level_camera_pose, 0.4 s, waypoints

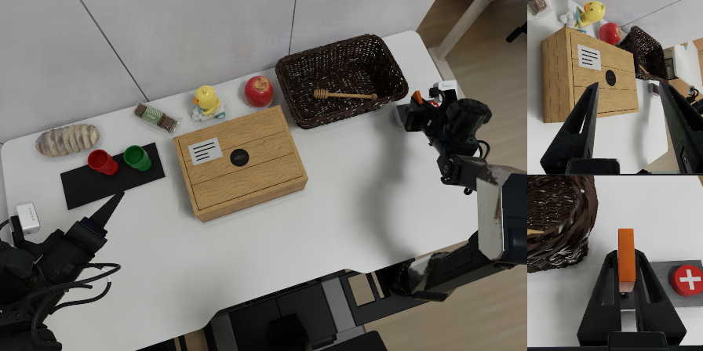R 375 767 410, -12 48 87, 99 1 14, 10. L -246 560 116, 37 38 85, 59 -80 10, 45. Camera 855, 0 96 27, 100 0 0
R594692352488548587599501514010 L439640279537538585559420510045

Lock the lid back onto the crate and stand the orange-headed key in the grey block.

R594692352487548587599501515000 L439640279537538585559420510046
